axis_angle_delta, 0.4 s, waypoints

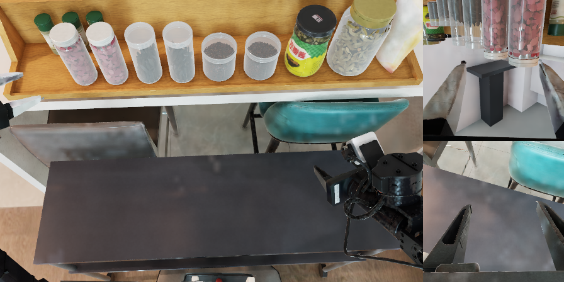R 278 -215 135, 75 32 -58, 39 -92 -1, 69. L 403 388 205, 64 -66 -38, 72 69 2, 68. Camera 6 15 776, 45 1 -89, 2 -100 -1

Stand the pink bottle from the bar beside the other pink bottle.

right position: 0.0 0.0 0.0; gripper: 6.9
left position: -6.8 0.4 1.5; rotation: -0.45 -0.21 0.87 1.6; gripper: 6.9
